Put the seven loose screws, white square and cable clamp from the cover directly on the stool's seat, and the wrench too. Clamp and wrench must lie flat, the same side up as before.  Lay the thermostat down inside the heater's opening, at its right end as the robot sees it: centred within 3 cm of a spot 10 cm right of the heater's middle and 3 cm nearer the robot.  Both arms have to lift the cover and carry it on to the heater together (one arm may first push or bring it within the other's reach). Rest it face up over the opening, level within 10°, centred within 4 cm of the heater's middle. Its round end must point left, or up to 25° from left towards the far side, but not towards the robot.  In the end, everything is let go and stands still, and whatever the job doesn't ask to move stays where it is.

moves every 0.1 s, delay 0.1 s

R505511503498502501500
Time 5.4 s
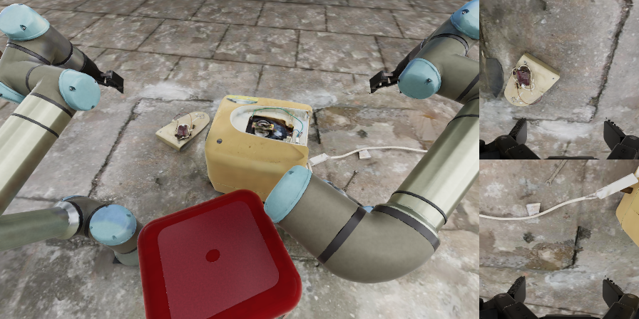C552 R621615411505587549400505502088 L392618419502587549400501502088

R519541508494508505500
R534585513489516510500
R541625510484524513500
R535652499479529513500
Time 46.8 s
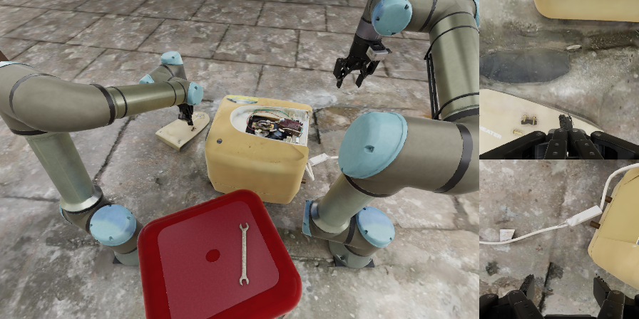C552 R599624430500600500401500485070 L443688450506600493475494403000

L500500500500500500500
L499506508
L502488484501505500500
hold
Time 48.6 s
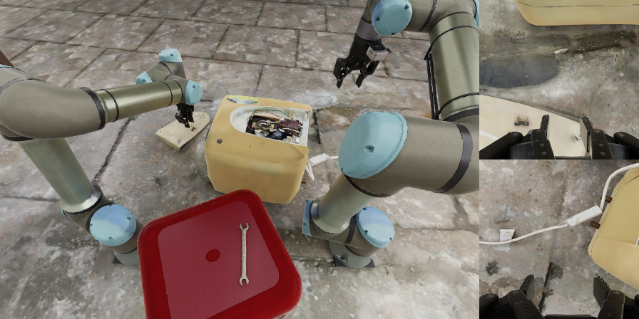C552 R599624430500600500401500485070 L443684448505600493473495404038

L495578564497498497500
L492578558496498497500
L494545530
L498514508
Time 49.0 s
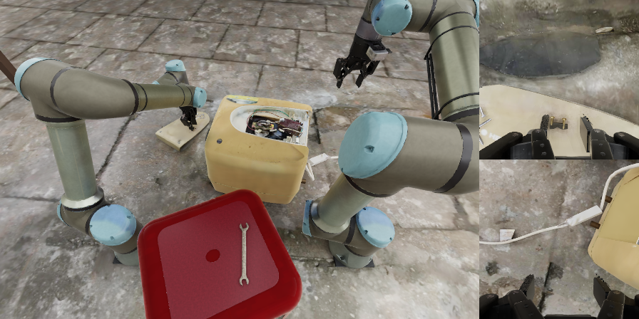C552 R599624430500600500401500485070 L442707466509599490474492404038

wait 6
L500502499
L500503499
L500503499
L500502500
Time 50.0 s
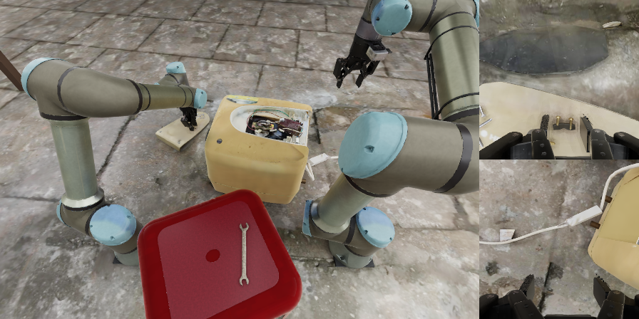C552 R599624430500600500401500485070 L441709467509599490474492404038

hold
L500502500
hold
L500502500
L500502500
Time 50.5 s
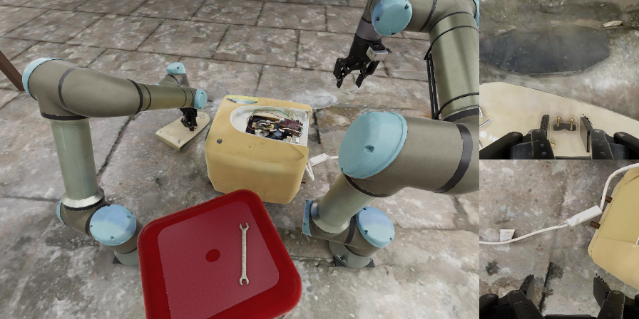C552 R599624430500600500401500485070 L442710467509599489474492404038

L500503499
L500502499
L500502499
L500502500
L500502500
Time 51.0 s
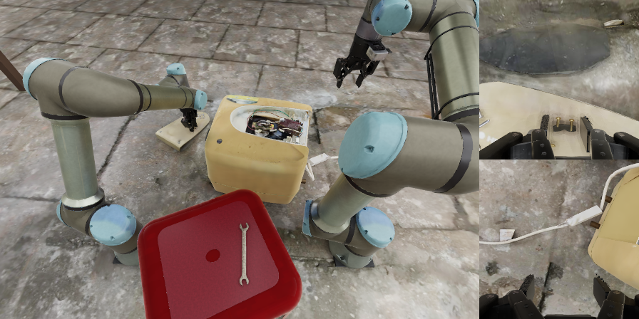C552 R599624430500600500401500485070 L441711467509599489474492404038

L500502500
hold
L500502500
L500502500
L500503500
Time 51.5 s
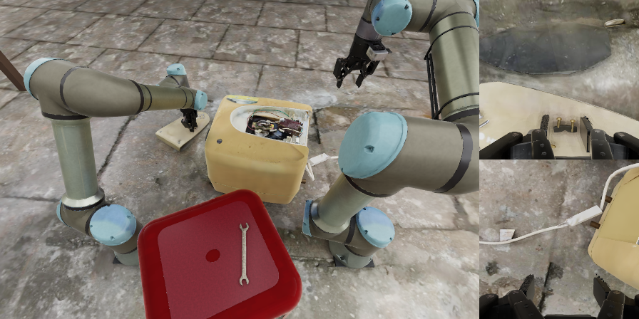C552 R599624430500600500401500485070 L442711467509599489474492404038

L500502499
L500500500
hold
L500499500
hold
L500499500500500500461
L500499500500500500461
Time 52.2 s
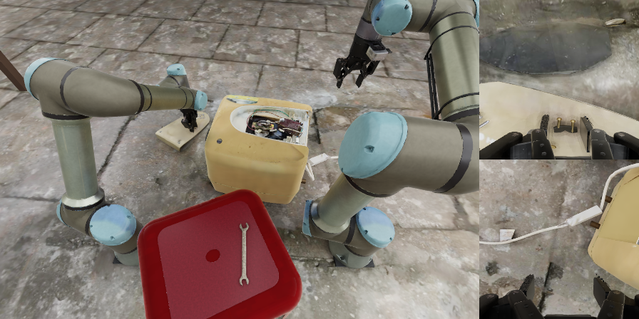C552 R599624430500600500401500485070 L442711467509599489474492404038

L500499500500500500462
L499498498500500500473
L499498499501500500473
L499497498500500500473
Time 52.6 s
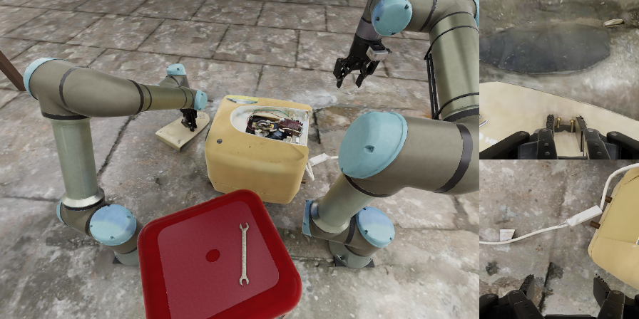C552 R599624430500600500401500485070 L441711467509599489474492404027

hold
hold
hold
hold
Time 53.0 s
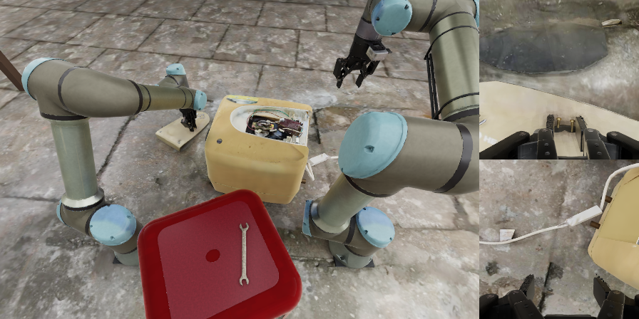C552 R599624430500600500401500485070 L441711466509599489474492404027

L500489500
L500478498
L502462485501505500490
L504455472502509500490
L505455458502514500490
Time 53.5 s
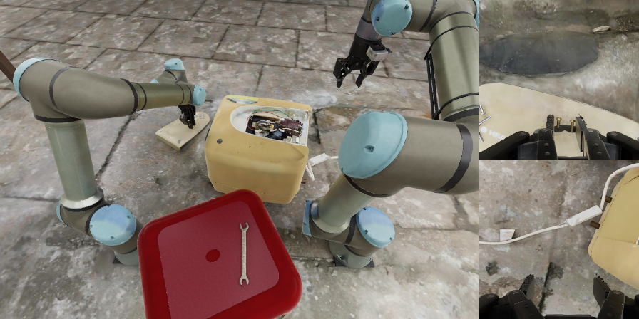C552 R599624430500600500401500485070 L441702463508599489471492405027

L505460452502516500490
L505463449502517500490
L506463448503517501490
L505463449502516501490
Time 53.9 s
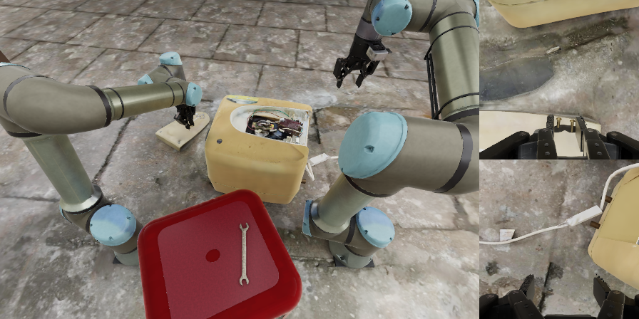C552 R599624430500600500401500485070 L443687447506599491453495412027

L505463448502516501490
L505463449502516500490
L505464448503517500490
L505464449502517500490
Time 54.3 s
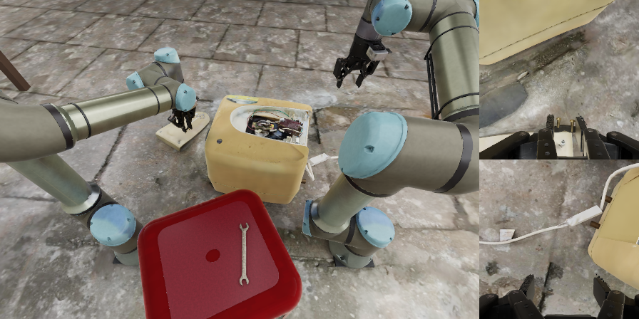C552 R599624430500600500401500485070 L445673428504600492436497423027

L505463449502517500490
L506463449502516500490
L505463448503516501490
L505464449502516501490
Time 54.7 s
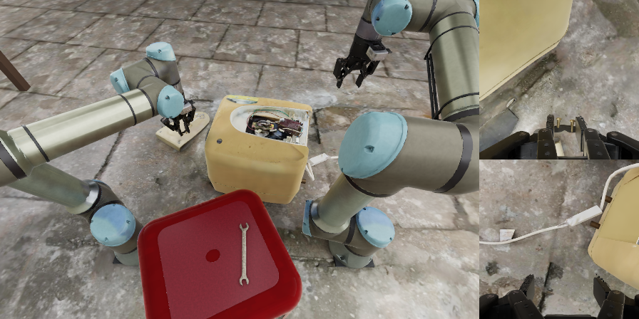C552 R599624430500600500401500485070 L447660409503600495422499438027

L505464449502517501490
L505463449502517500490
L505463449503517500490
L505463449502516500490
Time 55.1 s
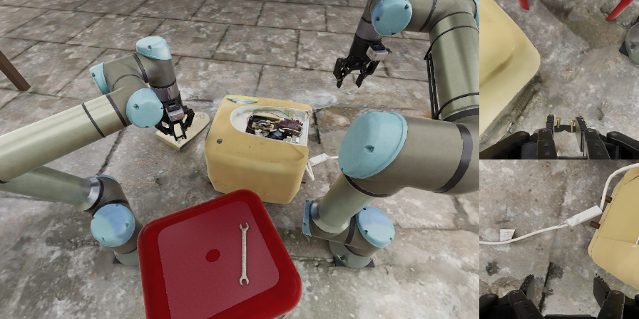C552 R599624430500600500401500485070 L448647391501600497410499456027

L506463450502516500490
L505469458502513500490
L504475467502511500490
L502487483501506500490
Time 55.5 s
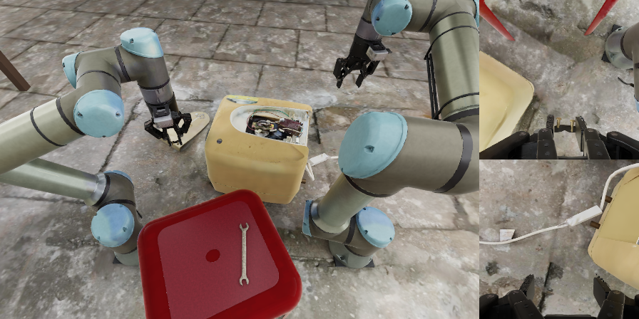C552 R599624430500600500401500485070 L450635374500600499404500473027

L501494493
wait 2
L504500498500502500490
L517500491500508500490
L536501479500516500490
